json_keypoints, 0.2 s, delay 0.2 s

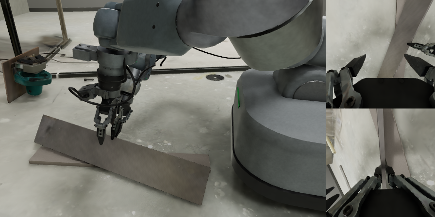R 440 163 105, 15 56 -82, -14 -81 -57, 12. L 403 278 199, 17 3 -99, 15 -99 0, 101. Camera 124 785 576, 20 -86 -47, -97 -22 0
{"right": {"points": [422.1, 96.1, 202.9, 442.5, 175.6, 113.9, 438.1, 149.9, 95.7]}, "left": {"points": [382.1, 274.3, 317.0, 411.3, 217.6, 198.6, 393.7, 337.7, 198.9]}}

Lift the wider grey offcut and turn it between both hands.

{"right": {"points": [426.2, 104.1, 229.7, 440.9, 162.3, 125.3, 437.4, 144.6, 116.8]}, "left": {"points": [382.0, 274.4, 317.0, 411.3, 217.5, 198.7, 393.7, 337.7, 198.8]}}
